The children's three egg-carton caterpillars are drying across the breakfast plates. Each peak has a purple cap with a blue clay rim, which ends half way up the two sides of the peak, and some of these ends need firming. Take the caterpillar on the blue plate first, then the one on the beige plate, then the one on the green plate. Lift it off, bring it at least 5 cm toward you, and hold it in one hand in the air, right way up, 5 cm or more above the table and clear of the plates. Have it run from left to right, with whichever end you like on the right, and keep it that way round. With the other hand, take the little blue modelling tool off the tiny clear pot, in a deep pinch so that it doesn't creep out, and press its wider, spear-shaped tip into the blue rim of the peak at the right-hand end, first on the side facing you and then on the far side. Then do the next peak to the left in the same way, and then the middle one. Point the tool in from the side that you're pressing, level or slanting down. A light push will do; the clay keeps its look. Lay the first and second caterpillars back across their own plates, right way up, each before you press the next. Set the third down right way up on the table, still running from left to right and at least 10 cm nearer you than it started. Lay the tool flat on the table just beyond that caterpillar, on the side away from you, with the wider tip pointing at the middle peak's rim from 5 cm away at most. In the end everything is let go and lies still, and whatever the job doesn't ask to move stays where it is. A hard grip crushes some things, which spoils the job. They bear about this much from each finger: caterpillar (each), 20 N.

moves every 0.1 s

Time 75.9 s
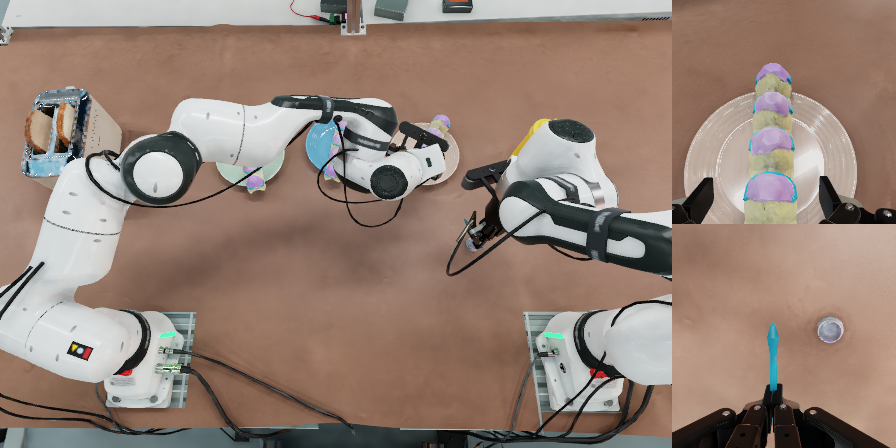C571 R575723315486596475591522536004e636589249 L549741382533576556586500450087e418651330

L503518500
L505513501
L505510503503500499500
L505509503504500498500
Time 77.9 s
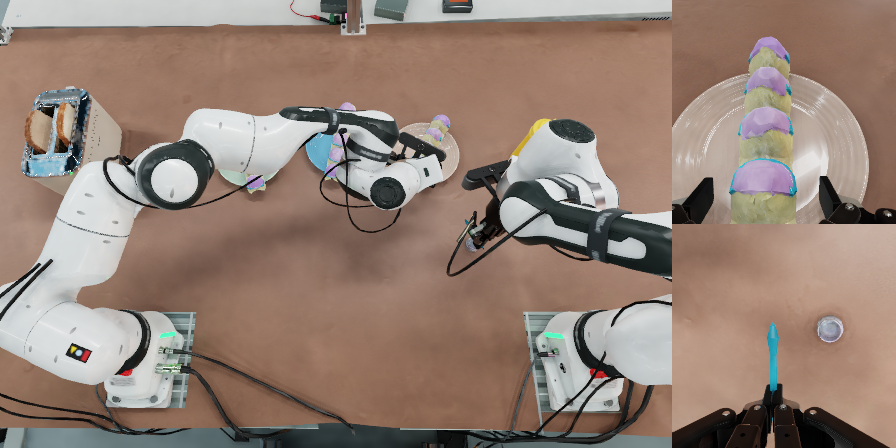C571 R576723315486596475591522536004e636589248 L551750382534575558586500450087e420657329

hold
hold
hold
L498502499500499500466
L498503500500499500466
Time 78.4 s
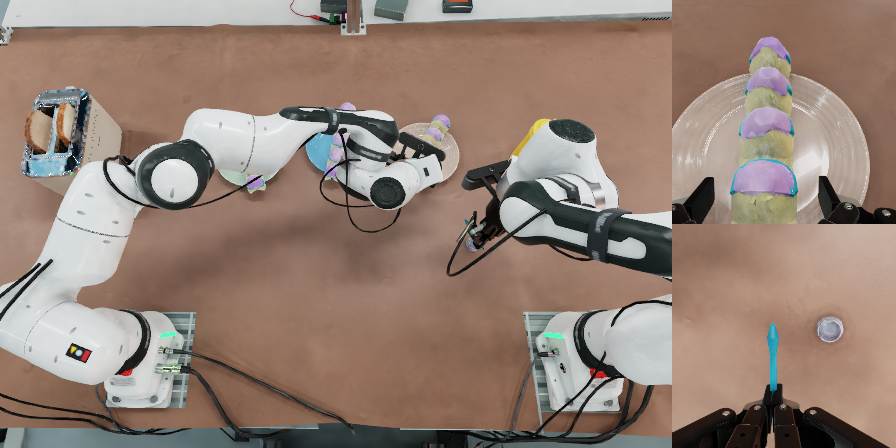C571 R576723315486596475591522536004e636589248 L551751382534575558586500450086e420657329

L498503500500499500468
L498503500500500500485
L499502499
hold
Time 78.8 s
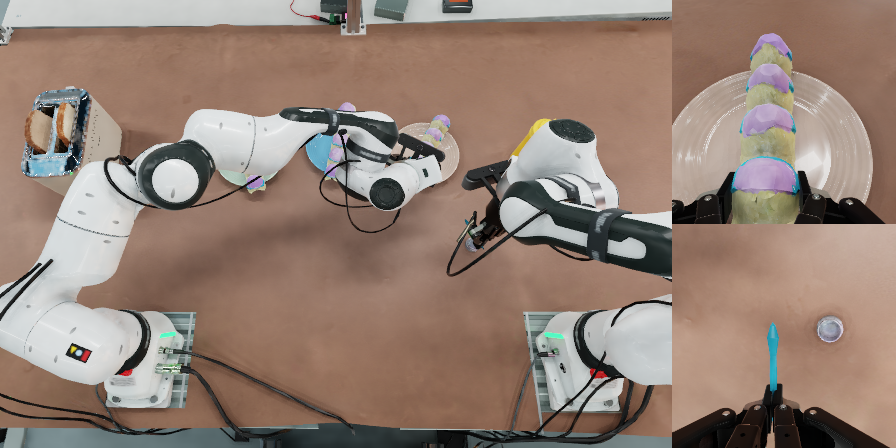C571 R576723315486596475591522536004e636589248 L550752383533575558587500450054e420658329

hold
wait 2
L500499500500500500493
L500499500500500500493
L499499500
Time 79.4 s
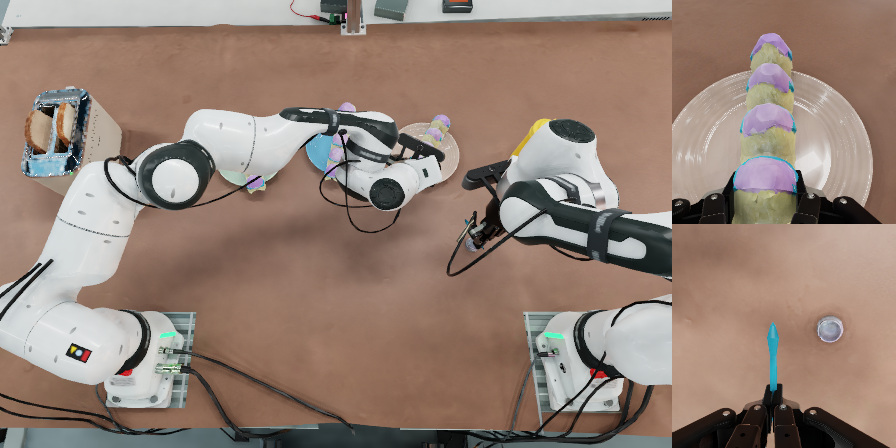C571 R575723315486596475591522536004e636589248 L550752383533574558587500450047e420658329

L499500500
L499500500
L499500500
L499500499
L499500500
L499500499500500500540
L499499500500500500540
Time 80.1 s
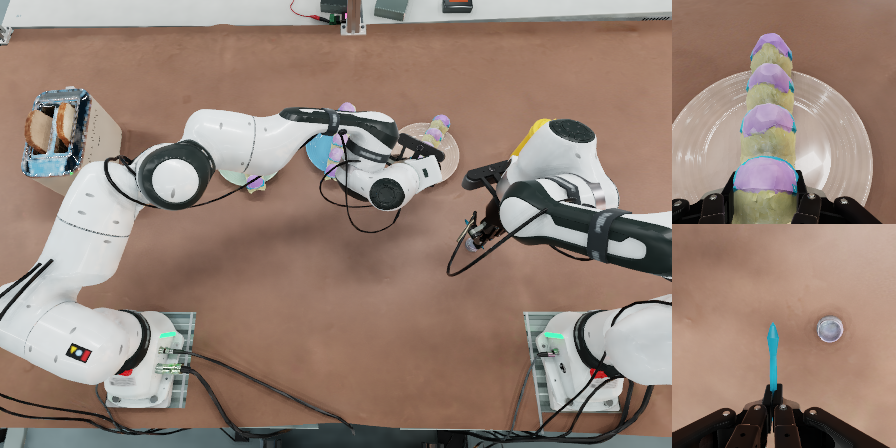C571 R575723315486596475591522536004e636589248 L550752383533574558587500450055e420658329

L499500499500500500540
L499500499500500500526
L499500499500500500513
L499500499
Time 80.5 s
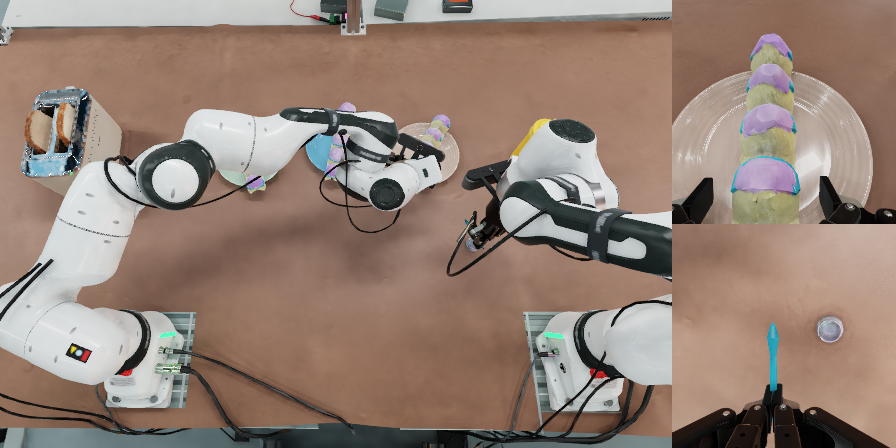C571 R575723315486596475591522536004e636589248 L550752383533574558587500450088e420658329

hold
hold
L499500499500500501466
L499500499500500501466
L499500499500500501467
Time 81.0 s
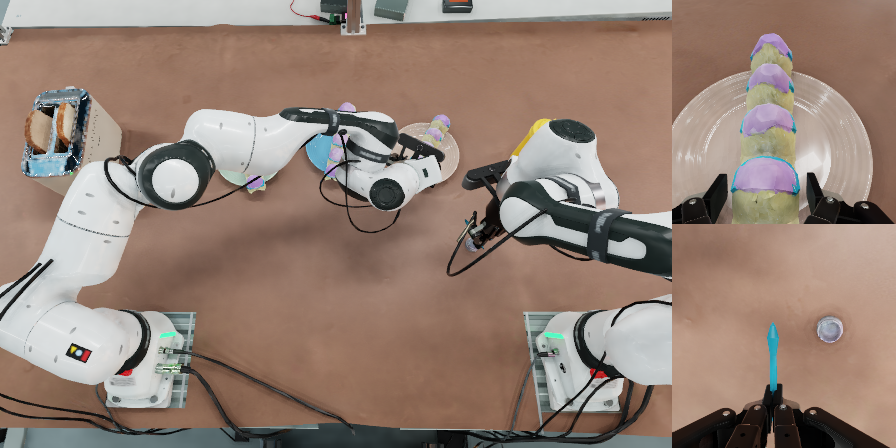C571 R576723315486596476591522536004e636589248 L550752383533574558587500450069e420658329

L499500499500500500485
hold
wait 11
L499499501500500501493
L500499501500500501493
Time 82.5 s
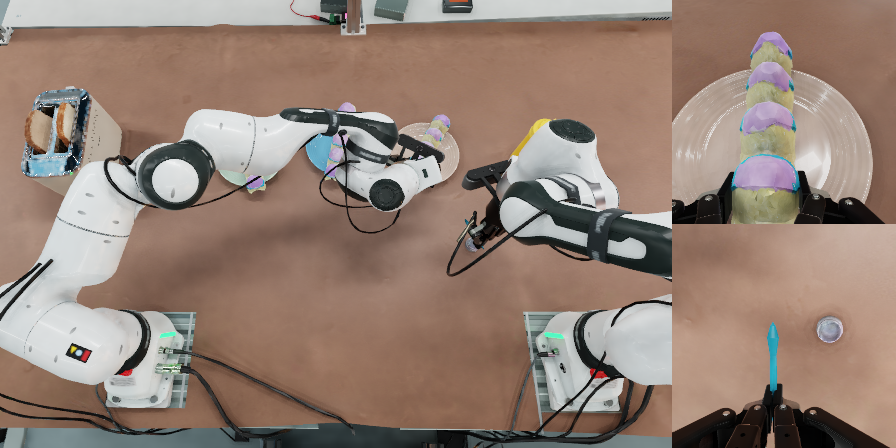C571 R576723315486596476591522536004e636589248 L550752382533574558587500450053e420658330

hold
hold
hold
hold
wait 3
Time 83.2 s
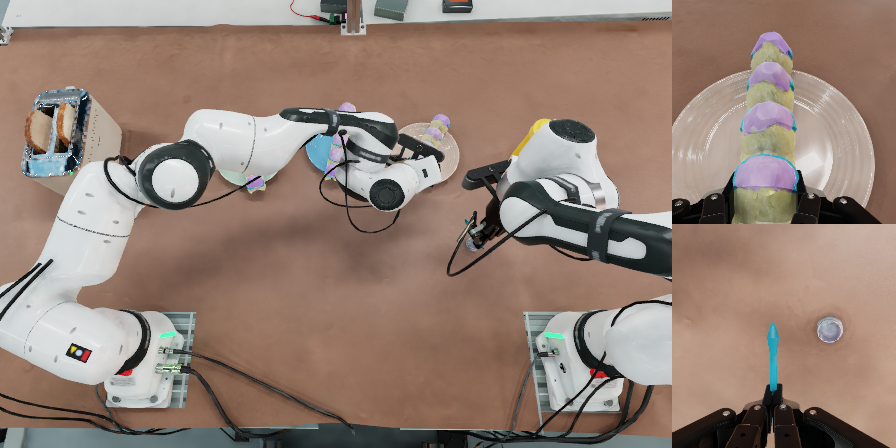C571 R576723315486596476591522536004e636589248 L550752383533574558587500451047e420658330

hold
hold
L501499499500501500540
L501499499500500500540
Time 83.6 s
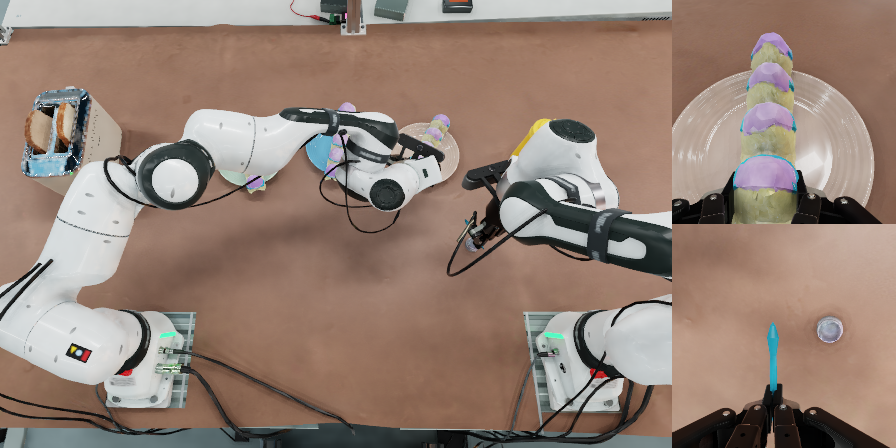C571 R576723315486596476591522536004e636589248 L550752383533574558587500450055e420657330

L501500499500500500540
L500500499500500500526
L500501499500500500513
hold
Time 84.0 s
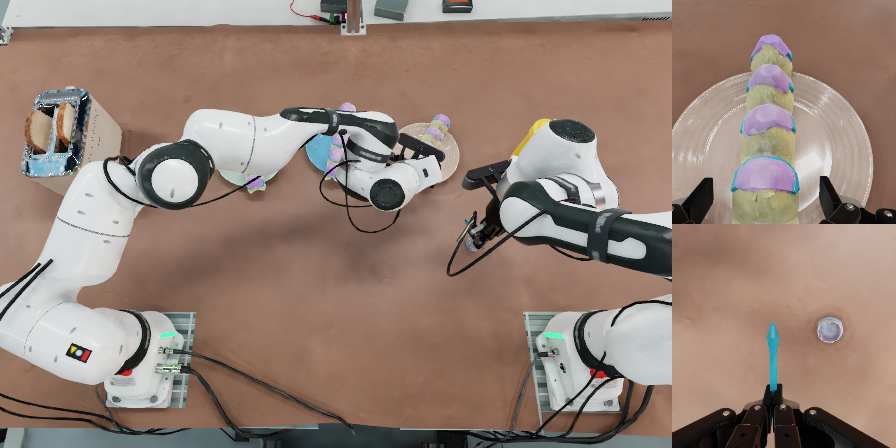C571 R576723315486596476591522536004e636589248 L550751383533574558587500450088e420657329

hold
hold
L500501499500500500467
L500501499500500500467
L500501499500500500468
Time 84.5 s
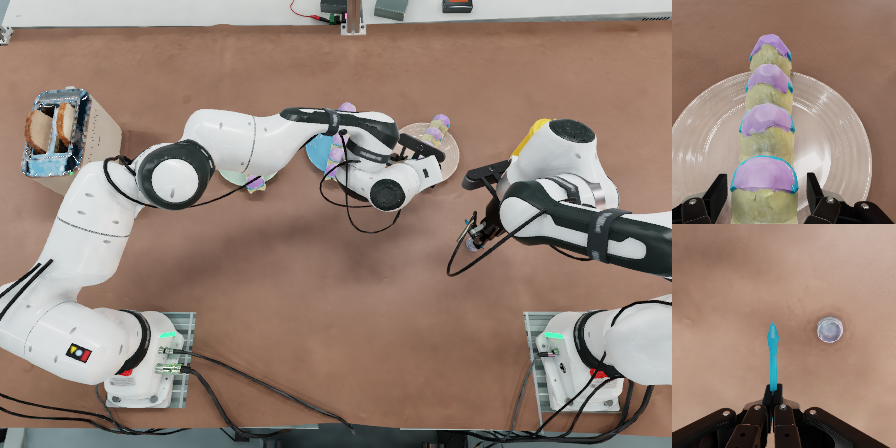C571 R576723315486596476591522536004e636589248 L550751382533574558587500450069e420657329

L500501500500500500485
hold
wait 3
L500500500500500500493
L500500500500500500493
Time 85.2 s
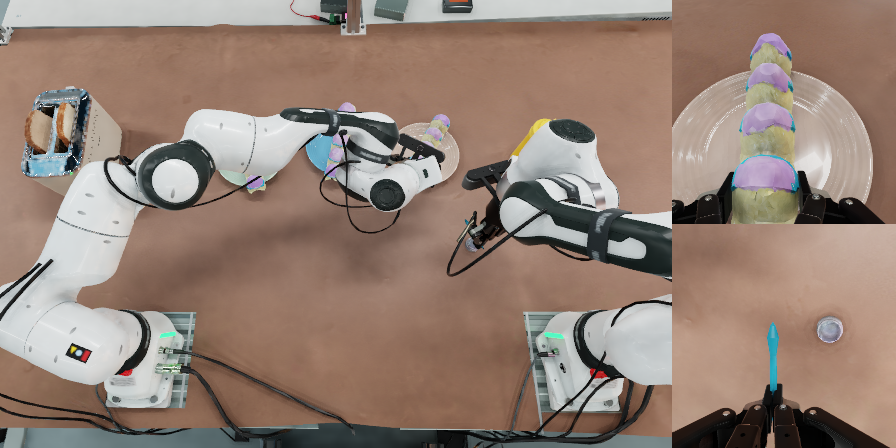C571 R576723315486596476591522536004e636589248 L550751382533574558587501450050e420657329

hold
hold
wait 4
L500500500500500500506
L500500500500500500506
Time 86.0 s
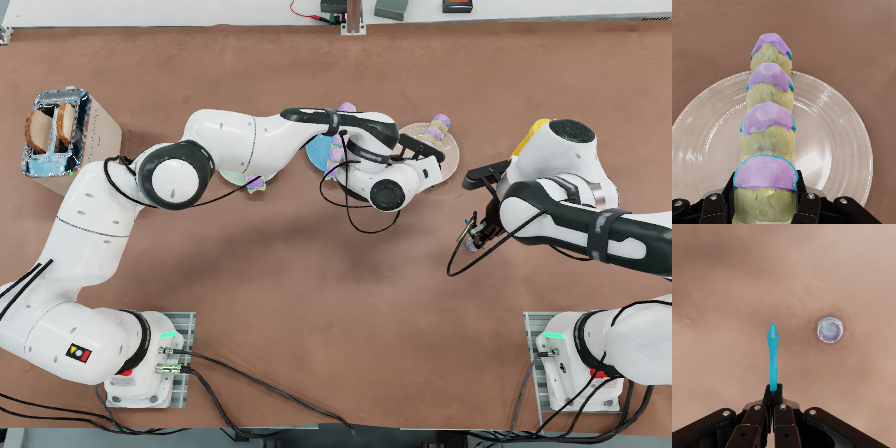C571 R576723315486596476591522536004e636589248 L550752382533574558587501450050e420657329

hold
hold
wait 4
L500499500500500500493
L500499500500500500493
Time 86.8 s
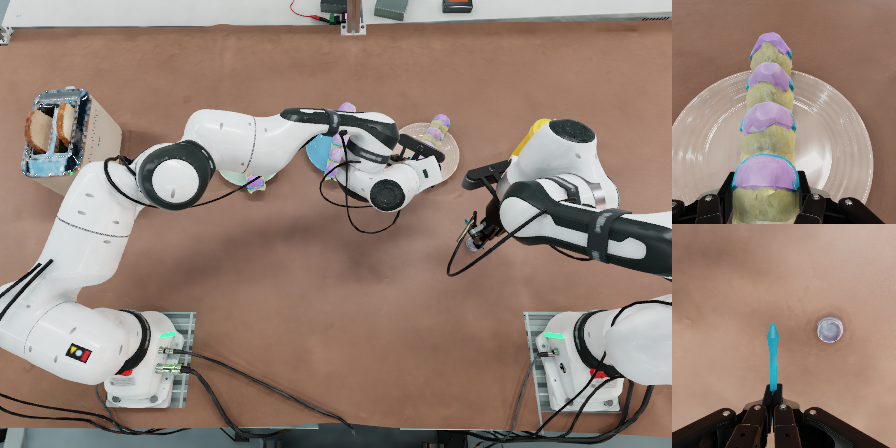C571 R576723315486596476591522536004e636589248 L550752382533574558587501450050e420657329

hold
hold
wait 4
L500487500
L500473500
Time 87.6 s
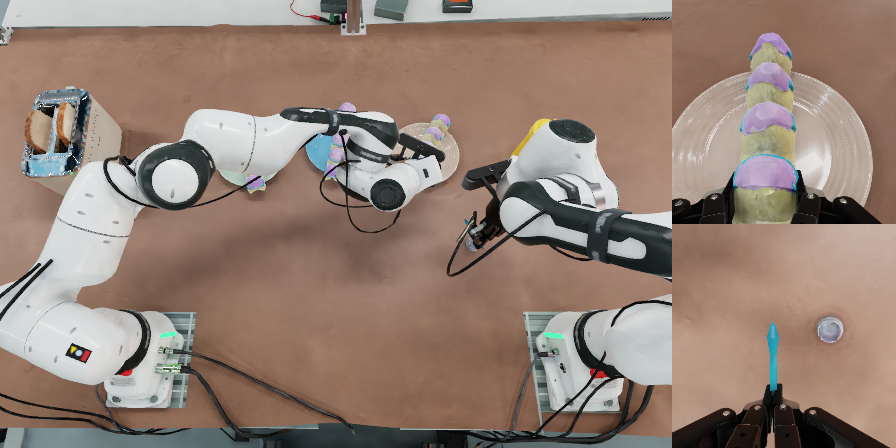C571 R575723315486596476591522536004e636589248 L550751382533574558587500450047e420657329

L498460499500501500500
L496451497500503500500
L491448495500504501500
L477459488500510501500
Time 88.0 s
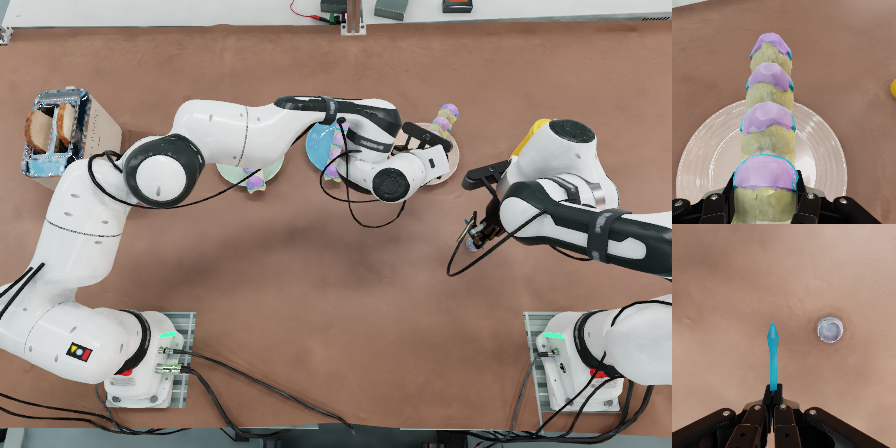C571 R575723315486596476591522536004e636589248 L552737382535574558586500448047e418649329

L465470481500516501500
L466485481499515501500
L460494477499519500500
L459497474500522499500
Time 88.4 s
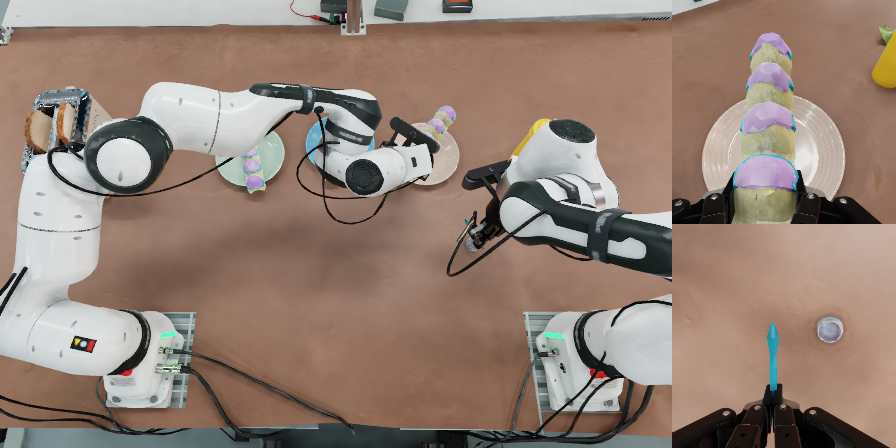C571 R575723315486596476591522536004e636589248 L543732377542575552577500437047e407640331

L470497478500518498500e463480506
L469494476502520498500e462480504
L468492474503522498500
L477490479504518498500
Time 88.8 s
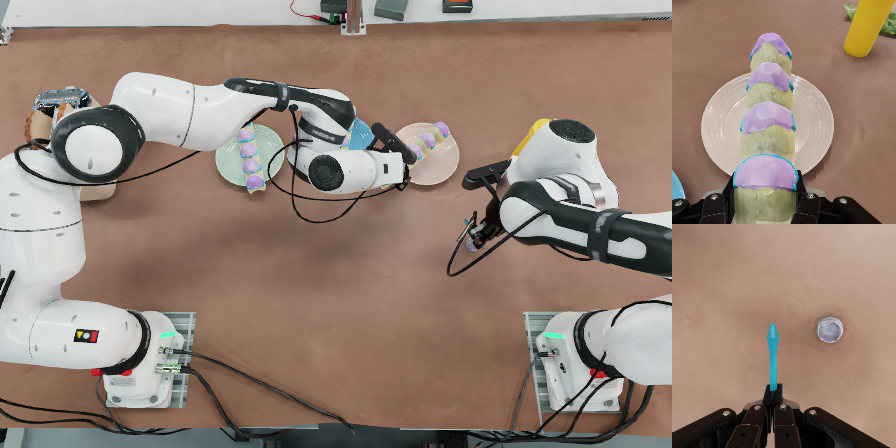C571 R575723315486596476591522536004e636589248 L535733372550575543566498425047e398636333

L471491478503520498500
L468491476504523497500
L476490480504519497500
L471491479503520497500
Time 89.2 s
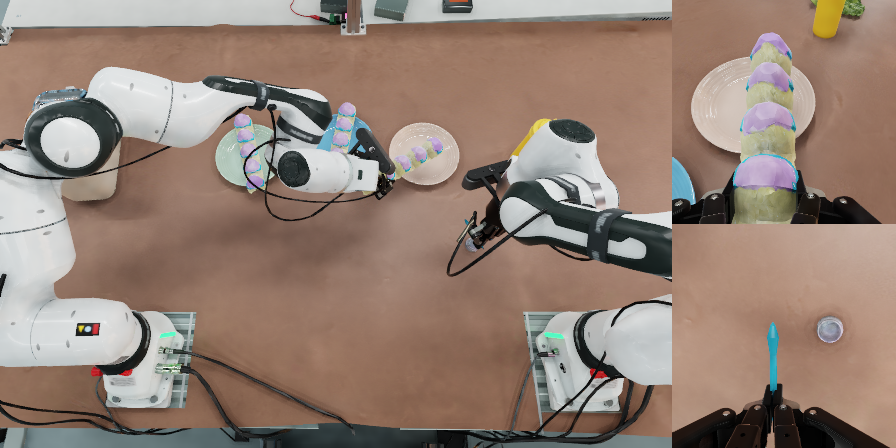C571 R575723315486596476591522536004e636589248 L525734365558575532550498413047e389633334

L469490476503522497500
L477489479504519497500
L472490478504520497500
L469489474504522497500
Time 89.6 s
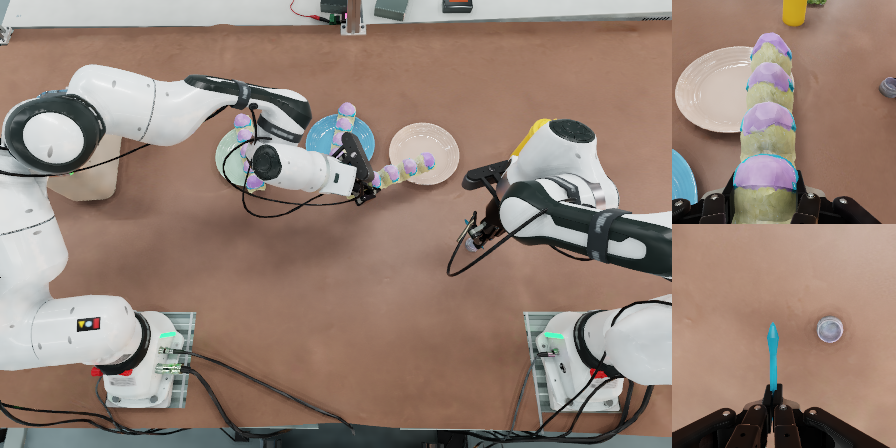C571 R575723315486596476591522536004e636589248 L518734360564574523536497407047e383631334

L477489478504519497500
R487501501 L472490477503520498500
R475501502 L470489474503522498500
R475501502 L477489478503518498500
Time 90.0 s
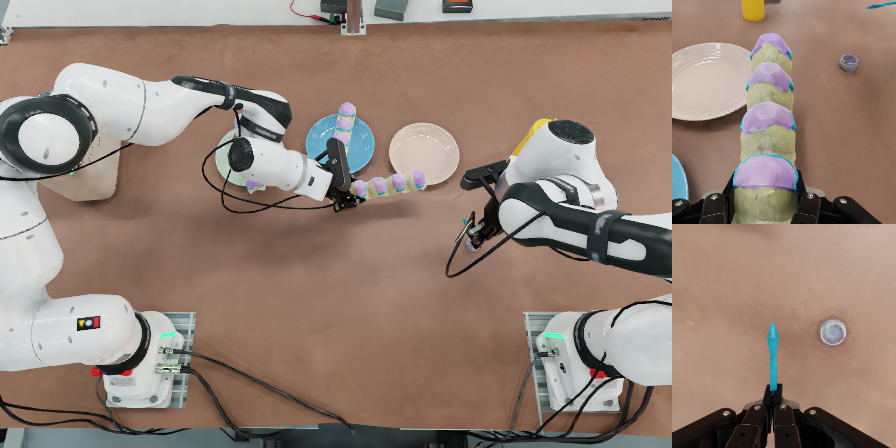C571 R574722315485596477590523537004e636589249 L508734353569572508515497401047e381626331

R464503502 L481489482504514499500
R455506504 L488488482503512499500
R449507504 L492489479502513499500e523480482
R446509507497502499496 L496492482502510500500
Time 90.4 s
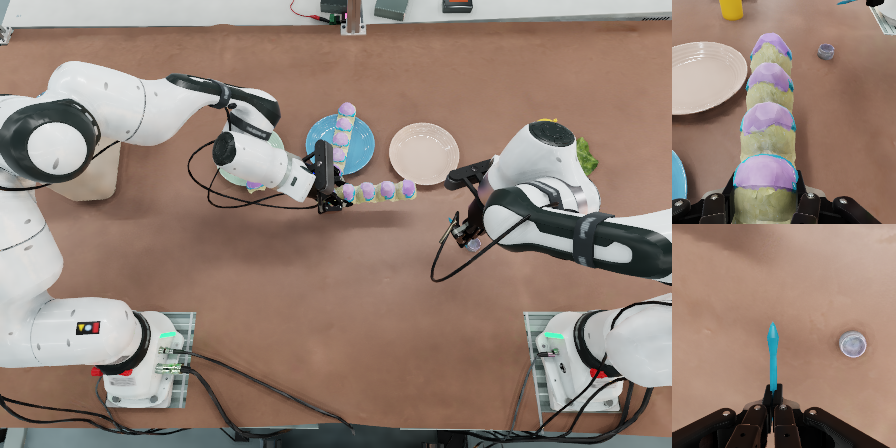C571 R564722315485597479590522538004e634588253 L502733350570571502505498400047e385621327

R448510510496502499496 L501492487502507500500
R454510512496501499496 L504493489502505499500
R461510512497501499496 L503494490501504499500
R471509510497501498496 L502496491500504499500e500501500
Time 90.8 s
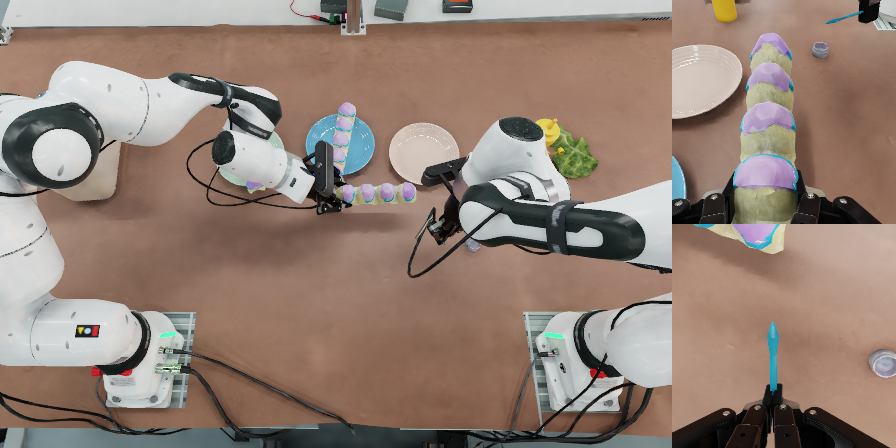C571 R553723318483596477590524536004e629588262 L502733349570572502502500400047e387619325

R476508510498501498496 L502497491500504499500
R480507510499500497496 L503496492500503499500
R482506510 L505495497
R483506509 L504495501
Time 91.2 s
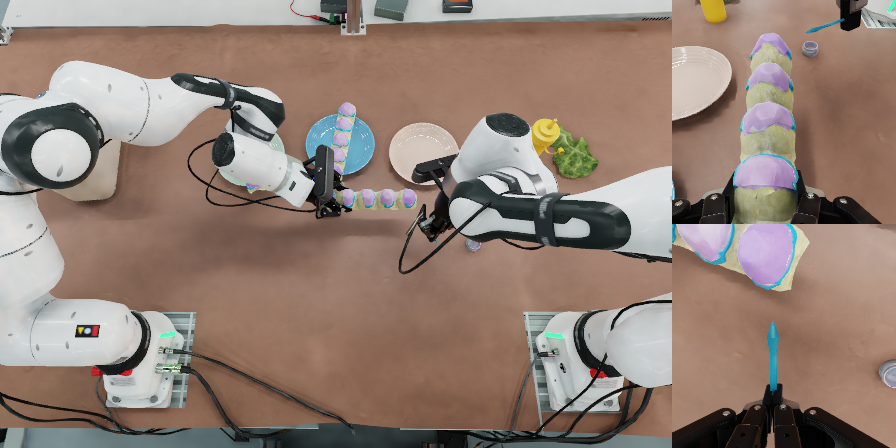C571 R549723319484596477590524536004e627588266 L502732346570572499499500400047e387619325

R484507509 L502497503
R484507509 L500499504
R484507509 L499500502
R486507508
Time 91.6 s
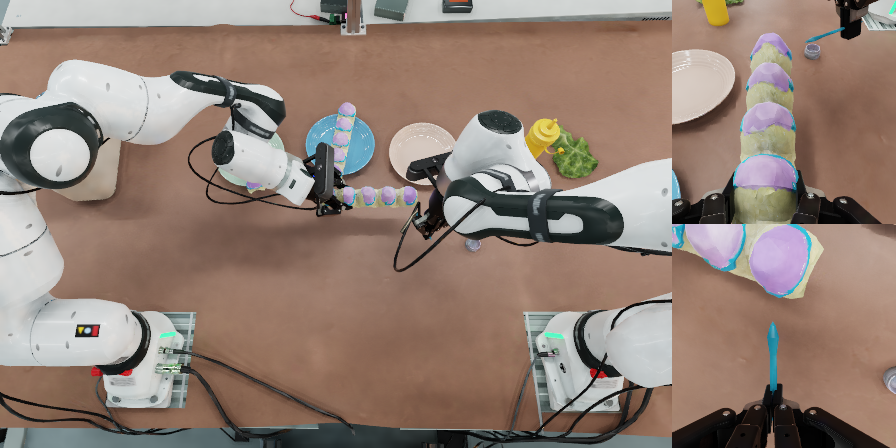C571 R546723321484596477590524537004e625589269 L502731348570571500499501400047e387619325

R489507507
R491507506 L501501498
R493506505 L501502498
R493506505 L501502498
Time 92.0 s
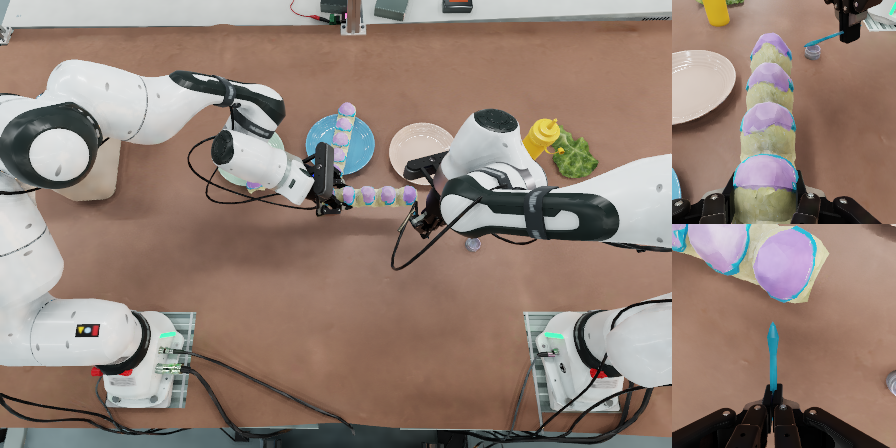C571 R545724321484596477590524537004e625589271 L502731348570571500499501400047e387619325

R494506504 L501502498
R494505504 L501502498
R496504503 L501502498
R498503503 L500502498
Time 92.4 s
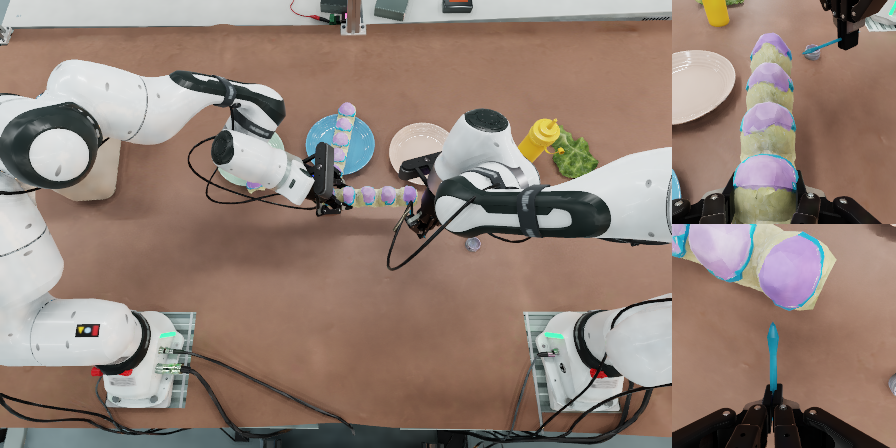C571 R543725322486596476590522536004e623589273 L502731348570571500499501400047e387619325

R500501502 L500502498
L500502498
R502498499 L500502499
R502498499 L500502499
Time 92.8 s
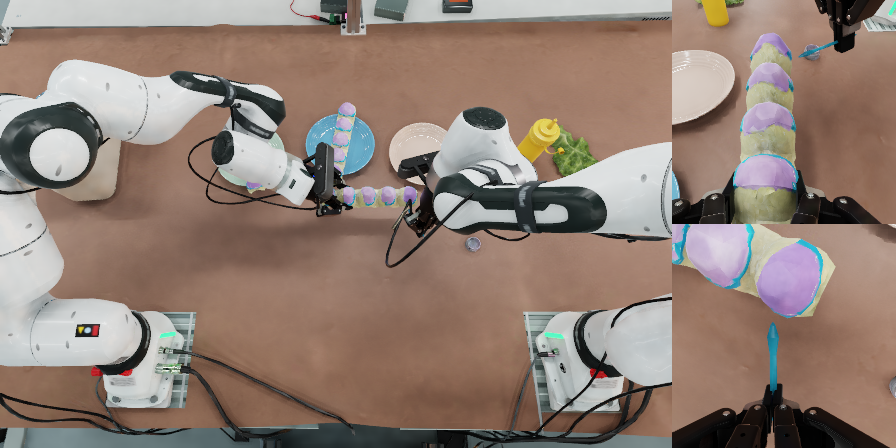C571 R543726323486596475591523536004e623590275 L502731347570571500499501400047e387619325

R502498499
R502498499
R502498499
R502498499
R502498499
R502498499
R502498499
R502498499
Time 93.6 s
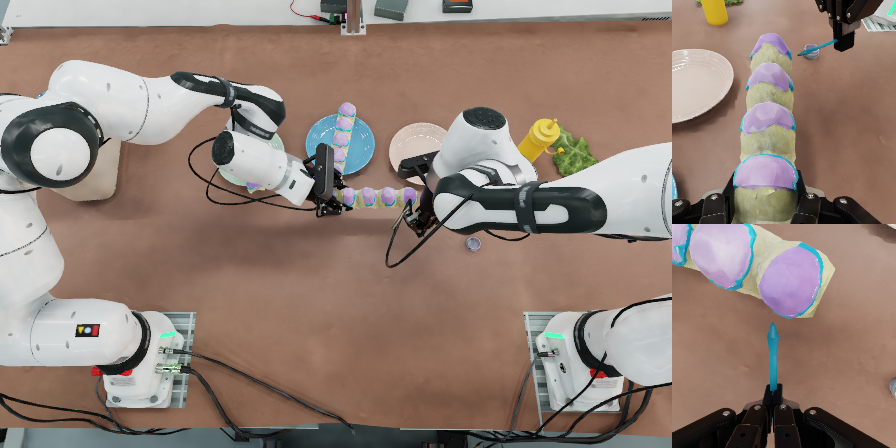C571 R543725323486596476591523536004e623590275 L502732347570571500499500400047e387619325

R503499499
R503500498
R503500498
R502500498
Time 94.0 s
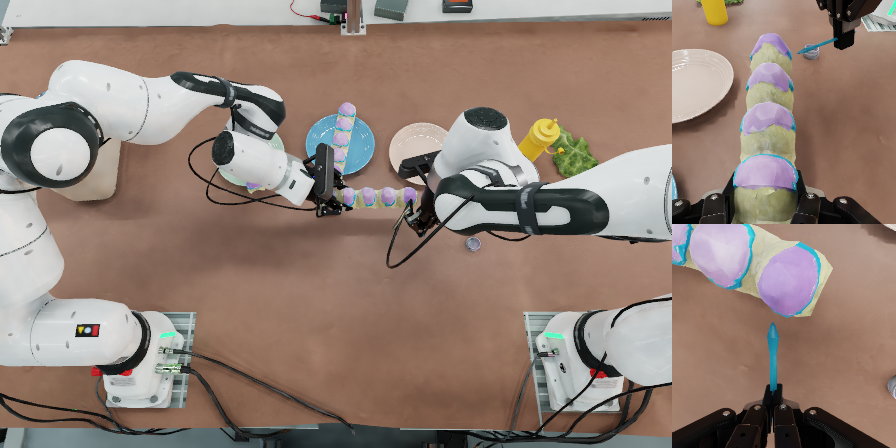C571 R543725323486596476591522536004e623589274 L502732347570571500499500400047e387619325

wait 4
R499501502
R500501505
R500502508
R500502509
R500502512
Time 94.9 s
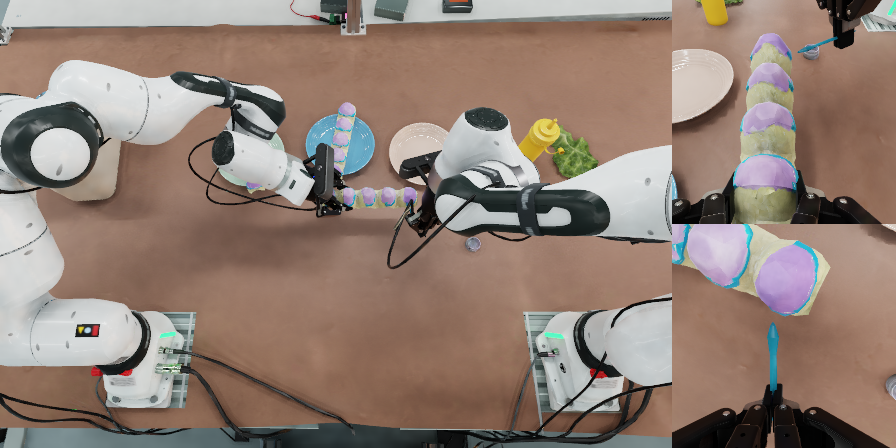C571 R544725323486596477591522536004e623589274 L502732347570571500499500400047e387619325

R499502515
R499502514
R497502512
R497502509
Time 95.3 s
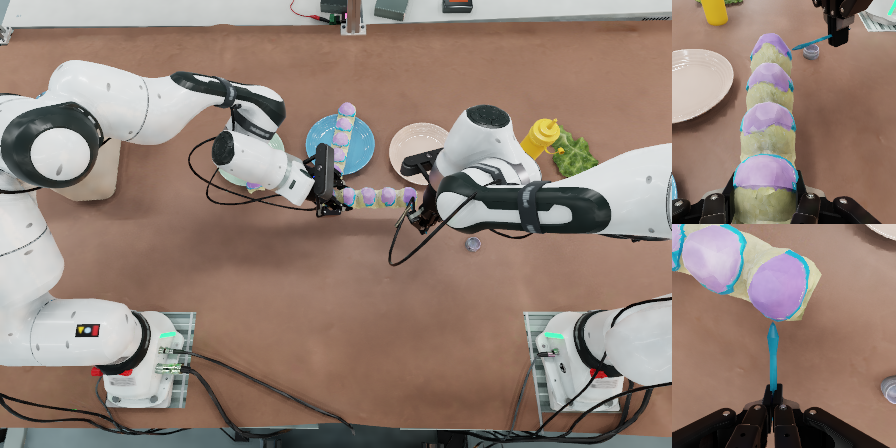C571 R545725324486596477591521536004e623589274 L502732347570571500499500400047e387619325

R496503508
R496503508
R496503508
R496503507
R497504505
